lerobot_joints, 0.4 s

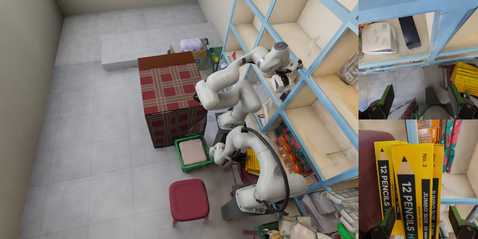R joints 95 90 15 -85 -70 79 91, 97 46 -326, 96 -25 -8, 8 -1 100, 88. L joints 9 -87 7 -165 3 106 13, 246 369 291, 48 4 -88, 0 -100 -4, 88. Camera -555 -489 1264, 5 53 -85, 100 -9 0
{"right_j1.pos": 94.9, "right_j2.pos": 90.2, "right_j3.pos": 14.6, "right_j4.pos": -84.8, "right_j5.pos": -70.2, "right_j6.pos": 79.2, "right_j7.pos": 90.7, "right_grip.pos": 100, "left_j1.pos": 9.5, "left_j2.pos": -87.1, "left_j3.pos": 6.8, "left_j4.pos": -165.4, "left_j5.pos": 3.4, "left_j6.pos": 106.5, "left_j7.pos": 12.7, "left_grip.pos": 100}

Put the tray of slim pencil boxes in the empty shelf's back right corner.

{"right_j1.pos": 95.9, "right_j2.pos": 91.8, "right_j3.pos": 13.3, "right_j4.pos": -83.3, "right_j5.pos": -70.1, "right_j6.pos": 79.1, "right_j7.pos": 90.7, "right_grip.pos": 99, "left_j1.pos": 9.5, "left_j2.pos": -87.1, "left_j3.pos": 6.8, "left_j4.pos": -165.4, "left_j5.pos": 3.4, "left_j6.pos": 106.5, "left_j7.pos": 12.7, "left_grip.pos": 100}
